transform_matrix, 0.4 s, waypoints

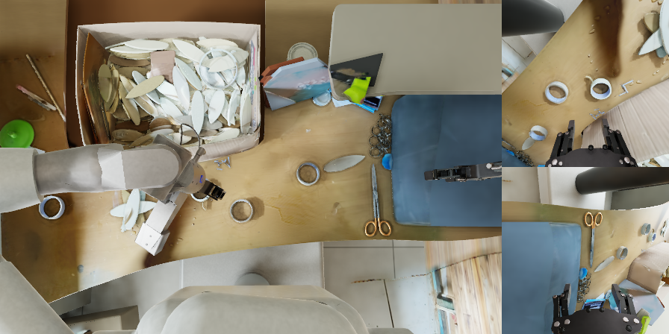R 285 -387 126, 1 58 -81, -4 81 58, 68. L 269 89 105, 4 -14 -99, 53 84 -10, 43. Camera 152 1 988, 17 0 -98, 0 -100 0
right matrix: -0.999 -0.041 0.011 0.285 -0.027 0.812 0.582 -0.387 -0.033 0.582 -0.813 0.126; gripper: 0.068
left matrix: -0.848 0.529 0.038 0.269 0.520 0.843 -0.137 0.089 -0.104 -0.096 -0.990 0.105; gripper: 0.043

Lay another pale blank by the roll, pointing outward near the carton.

right gripper: 0.070
left matrix: -0.977 0.215 0.002 0.236 0.215 0.976 -0.022 0.240 -0.006 -0.022 -1.000 0.061; gripper: 0.044
